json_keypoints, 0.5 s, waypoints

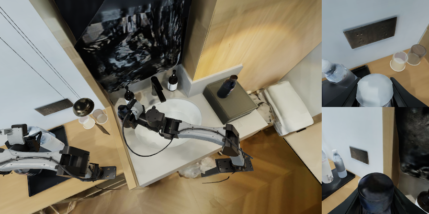R 234 201 233, 50 86 -6, 86 -50 -4, 35. L 151 601 206, 84 5 -54, 2 -100 -6, 36. Camera -102 46 889, 46 -3 -89, -6 -100 0
{"right": {"points": [174.3, 97.8, 240.7, 210.6, 215.4, 234.5, 258.3, 187.5, 232.2]}, "left": {"points": [50.5, 594.4, 270.6, 152.0, 572.9, 204.2, 150.7, 628.3, 207.5]}}

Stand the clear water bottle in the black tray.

{"right": {"points": [177.5, 121.2, 242.9, 256.2, 212.3, 240.4, 270.1, 198.1, 238.8]}, "left": {"points": [23.1, 638.7, 254.7, 125.5, 644.5, 191.7, 123.0, 664.3, 192.5]}}
